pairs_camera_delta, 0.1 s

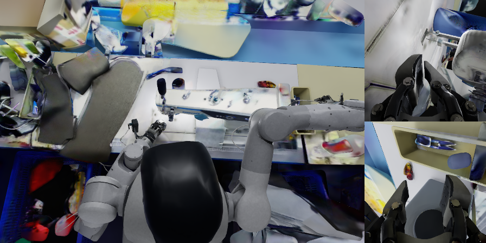R 592 -67 1050, 2 -19 98, -6 98 19, 48. L -98 -1 1164, 45 -63 64, 14 -65 -74, 0. Camera 1149, 1 -30 -96

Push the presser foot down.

R: position x=+0 y=+0 z=+0 rotation rx=+0.0 ry=+0.0 rz=-0.1 grip=+1 | L: position x=+3 y=-5 z=+4 rotation rx=-0.8 ry=-2.0 rz=+0.6
